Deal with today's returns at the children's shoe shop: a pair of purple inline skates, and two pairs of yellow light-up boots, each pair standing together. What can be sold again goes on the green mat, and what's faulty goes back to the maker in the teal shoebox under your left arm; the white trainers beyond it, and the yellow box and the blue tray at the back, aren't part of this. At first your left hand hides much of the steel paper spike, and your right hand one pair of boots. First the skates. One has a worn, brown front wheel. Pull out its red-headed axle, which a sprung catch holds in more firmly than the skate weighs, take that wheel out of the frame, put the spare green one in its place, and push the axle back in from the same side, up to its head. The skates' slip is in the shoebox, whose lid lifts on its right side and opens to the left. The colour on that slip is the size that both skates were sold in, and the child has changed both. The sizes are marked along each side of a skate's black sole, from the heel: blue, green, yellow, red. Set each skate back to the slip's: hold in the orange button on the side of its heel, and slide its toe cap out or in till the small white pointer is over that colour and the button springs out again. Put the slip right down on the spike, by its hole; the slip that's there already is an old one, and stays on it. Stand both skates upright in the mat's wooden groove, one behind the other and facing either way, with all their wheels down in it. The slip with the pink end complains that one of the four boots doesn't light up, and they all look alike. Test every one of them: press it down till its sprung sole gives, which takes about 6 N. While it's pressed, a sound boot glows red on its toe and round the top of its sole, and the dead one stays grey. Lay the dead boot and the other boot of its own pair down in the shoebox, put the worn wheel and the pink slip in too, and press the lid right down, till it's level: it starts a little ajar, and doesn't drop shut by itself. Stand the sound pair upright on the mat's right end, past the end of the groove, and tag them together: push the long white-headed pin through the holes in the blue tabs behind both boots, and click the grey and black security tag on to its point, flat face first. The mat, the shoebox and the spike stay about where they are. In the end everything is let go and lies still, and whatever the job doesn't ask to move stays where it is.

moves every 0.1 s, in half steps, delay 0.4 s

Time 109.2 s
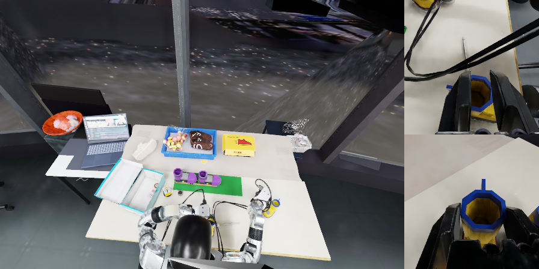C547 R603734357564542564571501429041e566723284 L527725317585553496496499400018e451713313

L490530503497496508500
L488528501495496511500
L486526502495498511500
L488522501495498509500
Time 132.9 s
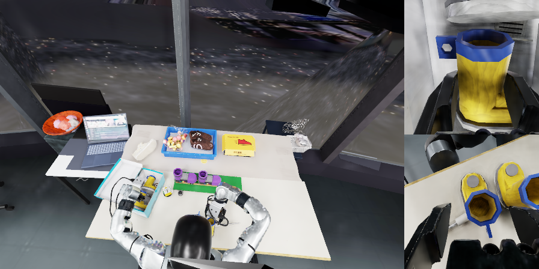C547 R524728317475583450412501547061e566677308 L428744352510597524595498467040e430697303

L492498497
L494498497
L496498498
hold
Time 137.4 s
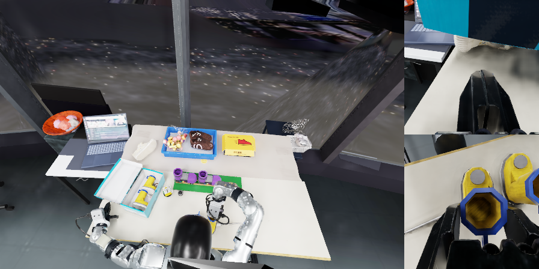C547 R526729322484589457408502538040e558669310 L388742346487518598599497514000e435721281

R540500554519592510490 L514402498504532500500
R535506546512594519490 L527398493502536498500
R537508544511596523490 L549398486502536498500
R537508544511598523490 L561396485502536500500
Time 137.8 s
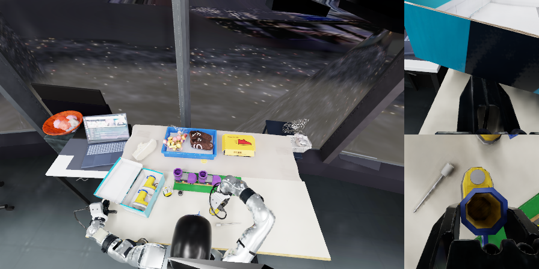C547 R532720336478597490433492574040e563659302 L387734350495517598600499505000e431717284

R539508542511598523490e526516481 L580416481502534500500
R539508542510598521490e524520485 L592428478502534498500
R539504544512596521490 L603448482500532500500
R535500546514594521490 L609468488494528501500e504508463
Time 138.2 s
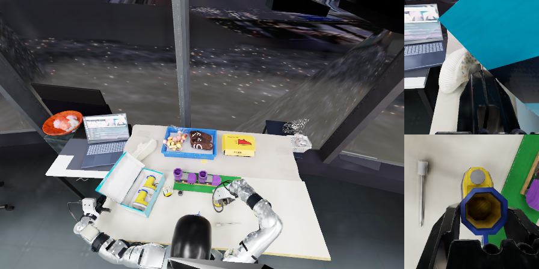C547 R540722343470595512485482597040e568659297 L392718348515517597599498485000e427711282

R537500546515594523490 L610496498488520503500e506512467
R539502546513596523490 L611514506483516506500
R542498548515598523490 L604536508481512508500
R542498548515598523490 L591552506479510510500
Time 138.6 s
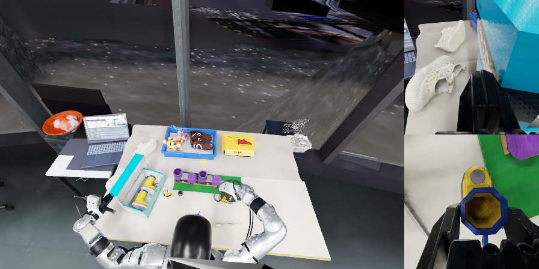C547 R548725349474590534544480588040e572662295 L408708345533519592594498466000e427712276

R528498549513586523490 L570564500481508508500
R516494555511576523490 L554566498483506508500
R474472573513536523490 L530558497485500508500
R451460584512506521490 L516550496489498507500
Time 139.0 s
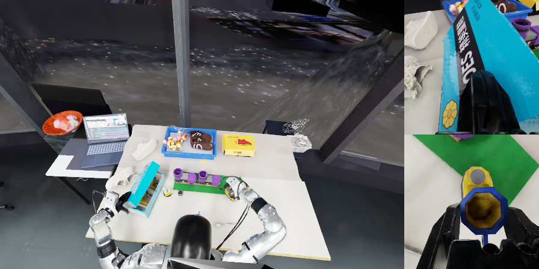C547 R556729354489586550586484548040e573667296 L427712346542530586590499456000e429715272

R464470556507494511490 L504542498492496505500
R496476535508500503490e486516516 L498538498494496503500
R512478517508504499490e498518502 L496532500496496504500
R504476516510502499490 L494534501496496504500
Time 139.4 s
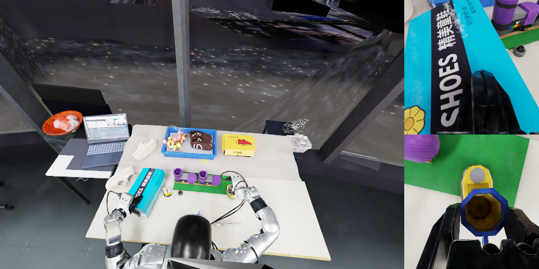C547 R554734361496586551599496515041e574682301 L437722345545540580588498452000e431718270

R506472517512502499490 L492524501498496502500
R506478513510502499490 L490512501
R503486510506500499490 L488512499496494500500
R501488506 L488512497494494501500
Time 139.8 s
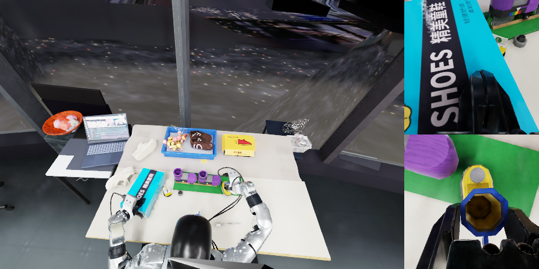C547 R551733365491586550599501517041e570685305 L439729345545543578588497452000e433720268

R502494504 L488512497494494501500
L488510497496494500500
L488510497496494500500
L488510497496494500500
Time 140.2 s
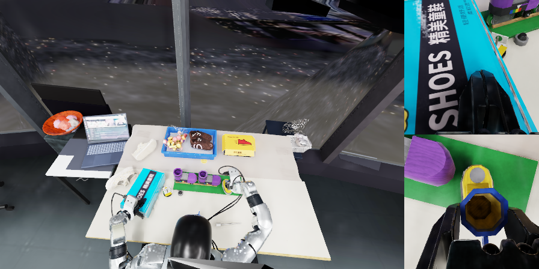C547 R552731367492584553599499516041e570685305 L440729345545542579587499451000e434720268

L488510497496494500500
R493512507498500500490 L490492499
R485522514496502498490 L494474499498498500500
R485528514 L498458498
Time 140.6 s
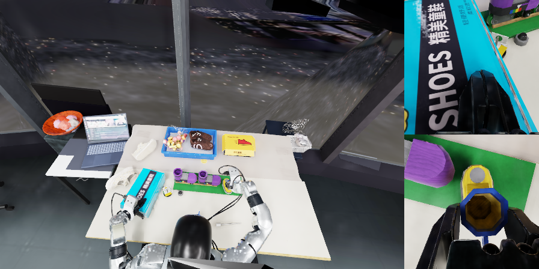C547 R552730367492584554599499516041e570685305 L440729345545542579587499451000e434720268

R493528509 L502444502506502499500
R500518504 L500458502506502499500
R502514500 L498476502
R502510498498500498514 L496488502
R502510498498500500509 L496488502
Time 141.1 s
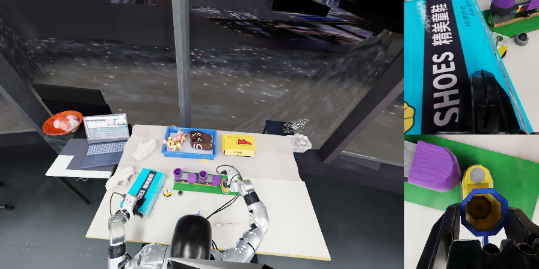C547 R549733369492585552599500516041e568686307 L439726345543545578588499452000e432719269

R502508498498500500508 L494488503
R502508496 L494490503
R502508496 L496492502
R502506496 L496496502
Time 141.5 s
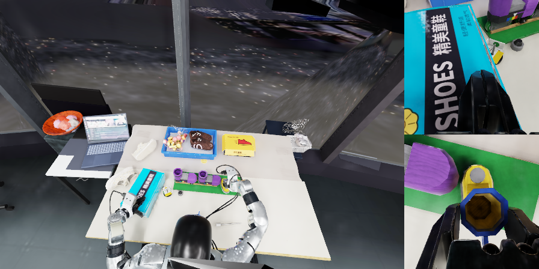C547 R549734370493585553599499515045e567687308 L440724345544544578587499451000e431718270

hold
hold
hold
hold
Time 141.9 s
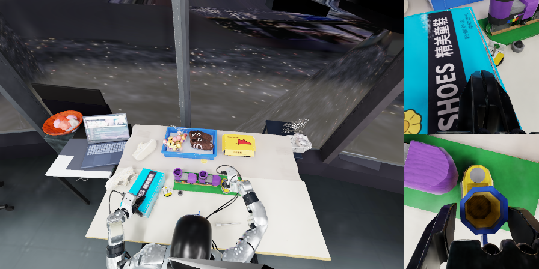C547 R550735370493585552599499515050e567687308 L439722345544543579587499451000e431718270

R501482494
R501464488
R500446482498496500500
R490436481498492502500
R481446474486472498508e487464510
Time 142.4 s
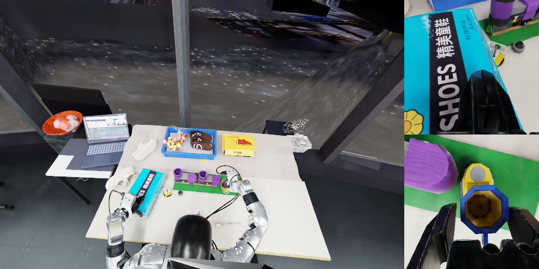C547 R550735369493585552599499515050e567687308 L439722345544543579587499452000e431718270

R470458469477454493508e470452517
R474476469468436481505
R478494464459426476500
R480506462455418473500
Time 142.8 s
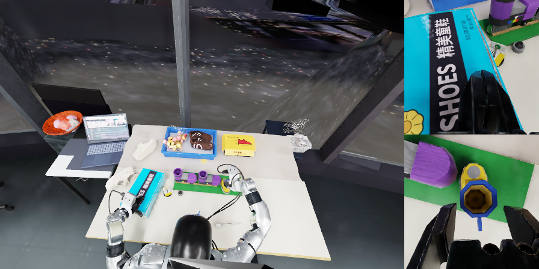C547 R550727366492586551598498519051e568682307 L439722345544543579587500452000e431718270

R484506466457416473500
R486504463459416474500
R480498464463414478500
R473498459477414495500
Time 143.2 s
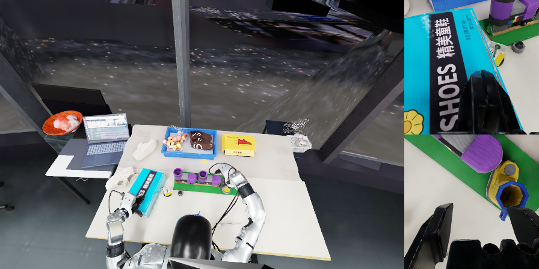C547 R540721361480594528582500558057e560673311 L439722345544543579587500452000e431718270

R464500452485412510500
R453506441493410525500
R439510436496406535500
R434510433497408541500
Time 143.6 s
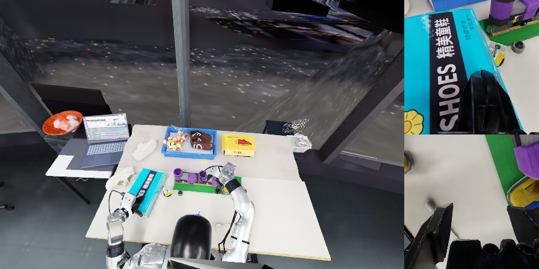C547 R534721354483598495542512590057e550670314 L439722345544543579587500452000e431718270

R428508432497406543500
R429508427497406543500
R431508425499406544500
R426514412501406542500e487518510
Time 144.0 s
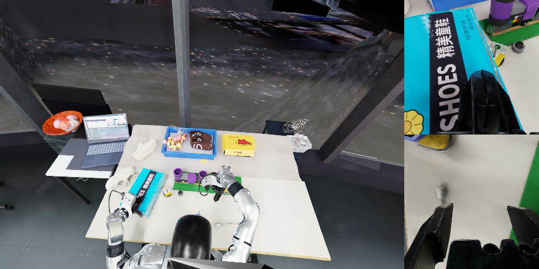C547 R527723344477595479489519597057e555671313 L439722345544543579587500452000e431718270

R420518398503406542500e477514513
R448514427501438526500
R474504463500472514500
R493500495500496504500
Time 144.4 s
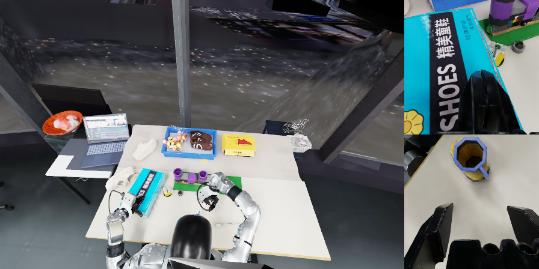C547 R515726331471587460435512575057e556676314 L439722345544543579587500452000e431718270

hold
hold
hold
R498526502500480500500
